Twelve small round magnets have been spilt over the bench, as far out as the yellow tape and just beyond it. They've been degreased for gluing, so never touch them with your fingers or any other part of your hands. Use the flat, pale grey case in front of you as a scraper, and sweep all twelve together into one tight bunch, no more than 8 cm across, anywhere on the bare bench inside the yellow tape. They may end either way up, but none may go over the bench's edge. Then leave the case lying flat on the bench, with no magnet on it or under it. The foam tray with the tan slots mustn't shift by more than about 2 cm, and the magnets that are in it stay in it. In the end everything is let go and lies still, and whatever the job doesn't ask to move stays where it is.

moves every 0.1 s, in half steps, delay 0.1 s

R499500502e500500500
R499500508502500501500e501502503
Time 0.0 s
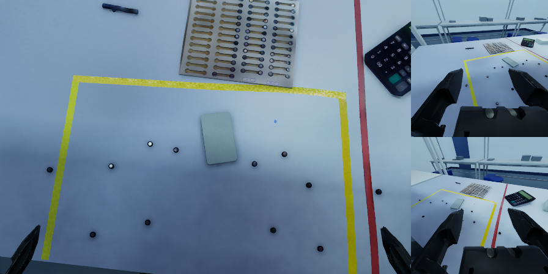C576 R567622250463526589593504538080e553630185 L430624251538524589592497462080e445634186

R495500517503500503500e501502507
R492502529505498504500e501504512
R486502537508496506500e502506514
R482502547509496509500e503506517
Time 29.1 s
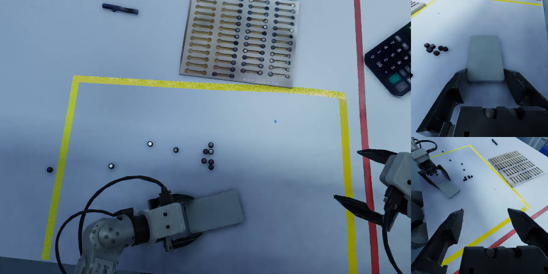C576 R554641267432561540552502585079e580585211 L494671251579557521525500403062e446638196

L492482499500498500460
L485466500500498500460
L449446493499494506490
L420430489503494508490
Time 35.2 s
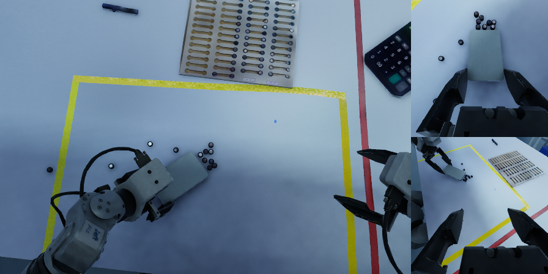C576 R554641267432561540552502585079e580585211 L477667264546583533560498420062e433631216

L480450487e474476499
L485454489503500499490
L495470498
L501482503
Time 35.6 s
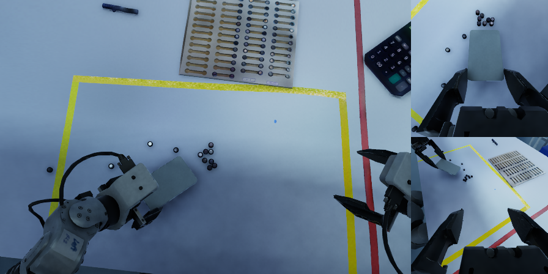C576 R554641267432561540552502585079e580585211 L472661261545583532560498420062e429628214

L505490504
L505492504
L505492504504504500490
L507494505504504500490
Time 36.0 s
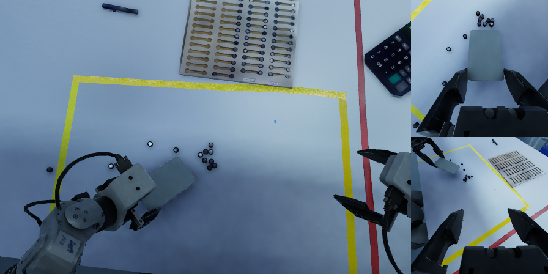C576 R554641267432561540552502585079e580585211 L472660261545583532561497421062e429627214

L507494505
L505496504
hold
hold
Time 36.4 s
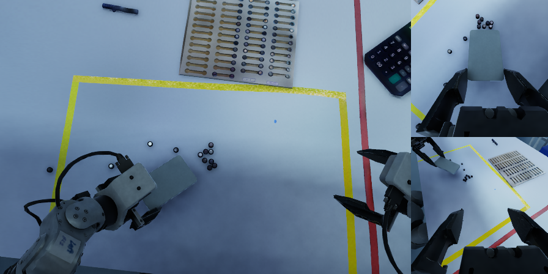C576 R554641267432561540552502585079e580585211 L473659261546583533560498420062e429627215

hold
hold
L486496502499500502490
L472492505497502503490
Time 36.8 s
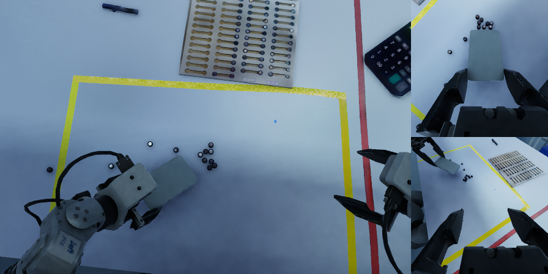C576 R554641267432561540552502585079e580585211 L473659261546583532559499419062e428626215

L427486512493506512490
L395480515487510519490
L368476516484514526490
L366474517484514526490
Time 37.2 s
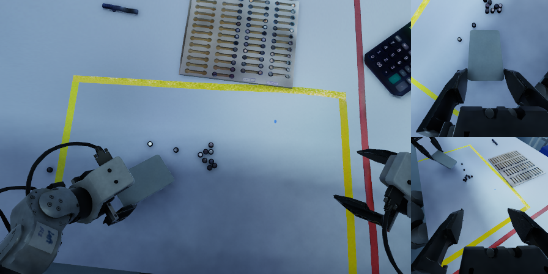C576 R554641267432561540552502585079e580585211 L459657262539589525555500416062e422617215

L359474517484514530490
L352472518485514533490
L348474513485516535490
L347476509484516537490
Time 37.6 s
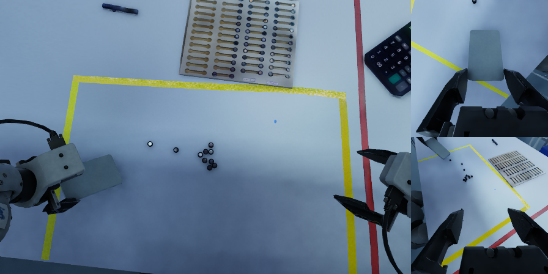C576 R554641267432561540552502585079e580585211 L435653264524596512545500411062e417602215

L346478506484514537490
L346478502483514538490
L360500499485510535490
L381524498485510528490
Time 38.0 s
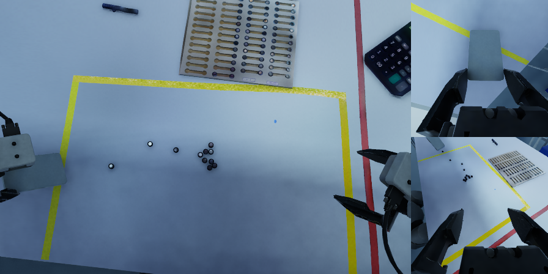C576 R554641267432561540552502585079e580585211 L412650267505600503534502406062e417599219

L413538490490504517490
L433538483496500509490
L447536481
L454538486500496500490
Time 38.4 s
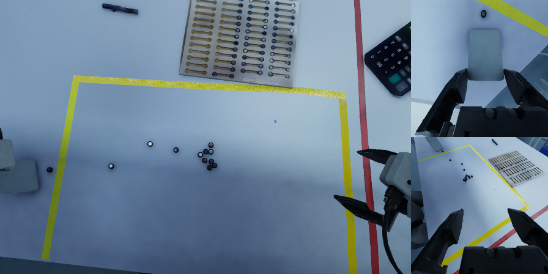C576 R554641267432561540552502585079e580585211 L399656267496600498528499404062e419603224

L476532494
L500526500500498500490
L532514512503502499490
L555510524503506497490
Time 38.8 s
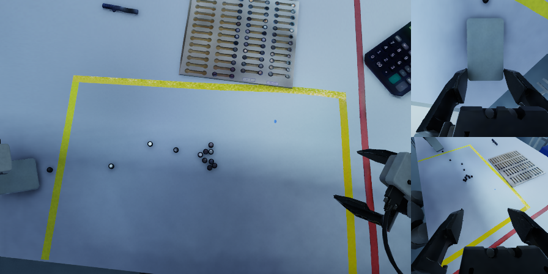C576 R554641267432561540552502585079e580585211 L396661266495600498527499404062e421605227

L575504533504508495490
L583500539504508495490
L586498534504504495490e503500508
L586498529e505500513
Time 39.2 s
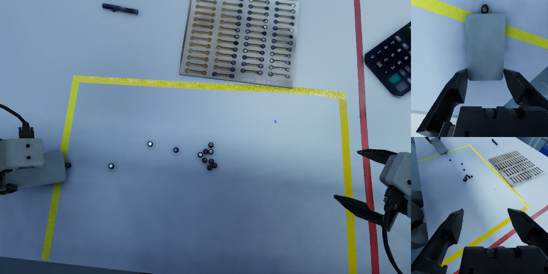C576 R554641267432561540552502585079e580585211 L410663271497600499520500402062e421607226

L589500522502498496490
L591504521502496496490
L584502522502500496490
L575500522502502496490
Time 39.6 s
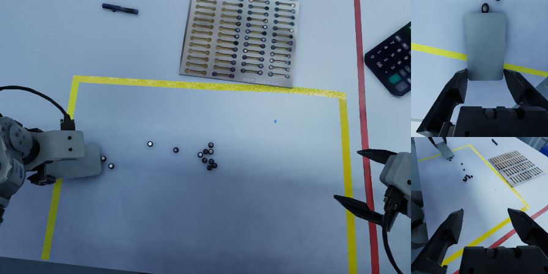C576 R554641267432561540552502585079e580585211 L427664275500600499517499401062e423609230

L569500526501506498490
L572500530503512499490
L572500530503516499490e529500539
L573498528503518499490e531496540
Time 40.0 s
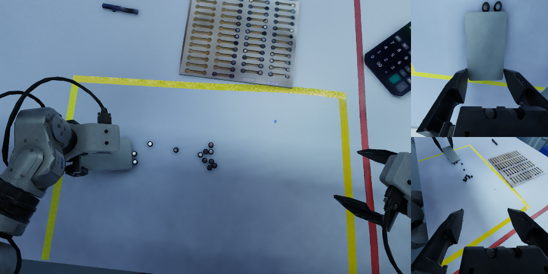C576 R554641267432561540552502585079e580585211 L441664280502600500509499400062e428612235

L577500523502516496490
L582504521500516496490
L581500520502514496490
L581498520503512499490
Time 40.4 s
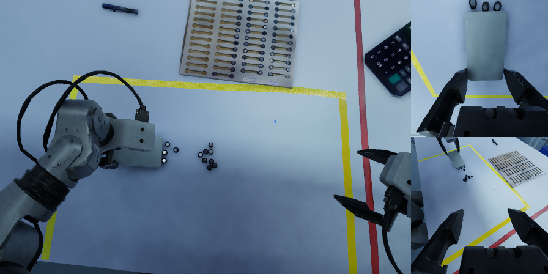C576 R554641267432561540552502585079e580585211 L456665283504600500495500400062e435613242

L577496514501510498490
L570496514501508498490e541490531
L550494511503504499490e527484523
L537496505502502496490
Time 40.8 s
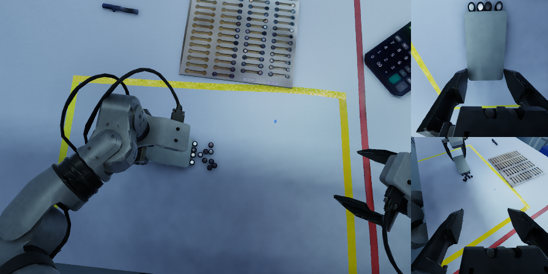C576 R554641267432561540552502585079e580585211 L470665285505600500486500401062e442614247

L512496503
L495488507
L477472507501498498490
L471460507
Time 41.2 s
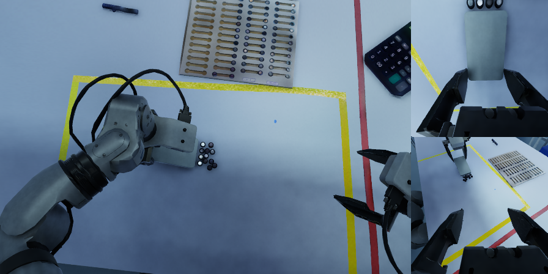C576 R554641267432561540552502585079e580585211 L471665284505600499485500401062e443612248

L475442507e473454501
L482430507502498496490e476444505
L488440503
L493460497
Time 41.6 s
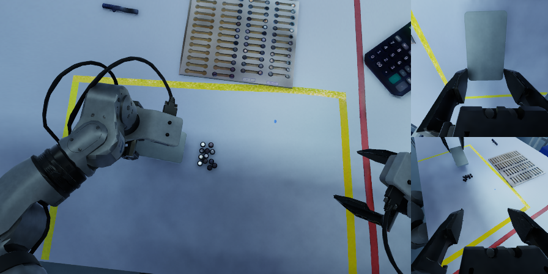C576 R554641267432561540552502585079e580585211 L466656285504600500484500401062e438605248

L497476501
L500482504
L503488508
L502488510
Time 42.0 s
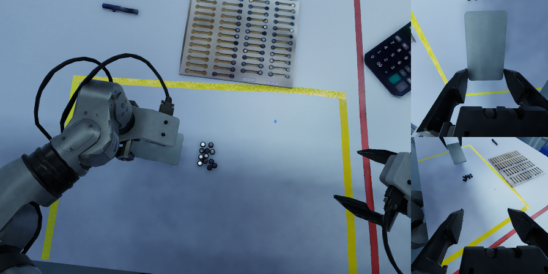C576 R554641267432561540552502585079e580585211 L465654284504600498483498401062e437603248

L500488509
L500488509
L501490507
L501492507
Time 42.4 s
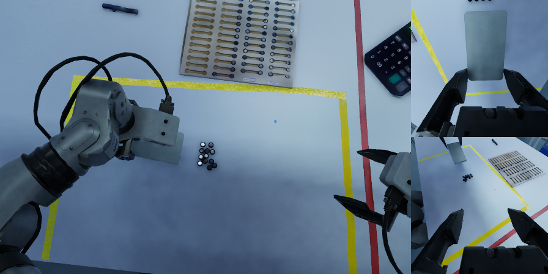C576 R554641267432561540552502585079e580585211 L465653284505600498484499401062e437603248

L500496504
hold
hold
hold
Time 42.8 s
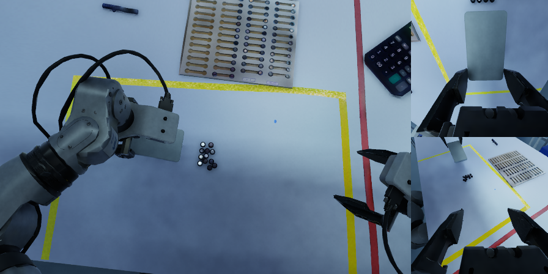C576 R554641267432561540552502585079e580585211 L465652285505600499485500401062e437603248

L497510501498500495490
L497520503496498489490
L497544503496496479490
L496562505496496474490
L498568504499496473490
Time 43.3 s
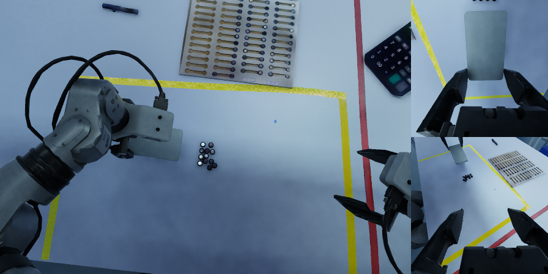C576 R554641267432561540552502585079e580585211 L464657285513599497488498401062e437605247

L501562507500498476490
L505550504500500480490
L504544502499502482490
L503532499499500487490
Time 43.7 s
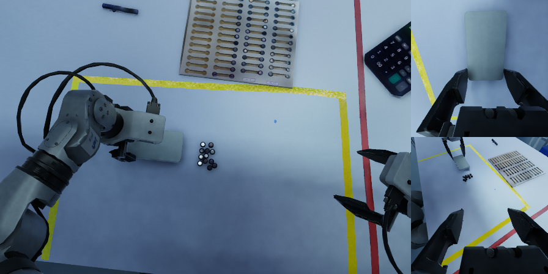C576 R554641267432561540552502585079e580585211 L464667286525597496490499400062e437611245

L503524497499502488490
L503512497499502493490
L504508495
L504506495
